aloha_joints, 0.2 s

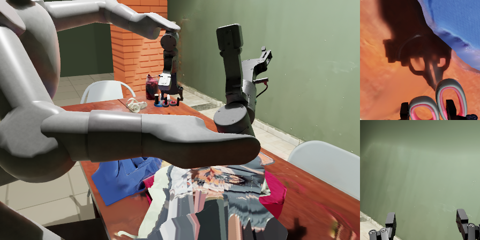R joints 35 43 -22 -58 62 -27 67, 565 -263 342, 47 79 39, 75 -59 29, 70. L joints -98 29 116 -78 -10 24 -73, 489 196 97, 6 16 -99, -92 38 0, 42. Camera 225 -879 438, 25 90 -36, 96 -27 1
[-1.713, 0.501, 2.016, -1.368, -0.178, 0.416, -1.269, 0.60, 0.618, 0.747, -0.378, -1.008, 1.087, -0.479, 1.177, 0.99]

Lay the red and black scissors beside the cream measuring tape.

[-1.773, 0.713, 2.059, -1.641, -0.168, 0.556, -1.244, 0.31, 0.618, 0.747, -0.378, -1.008, 1.087, -0.479, 1.177, 1.00]
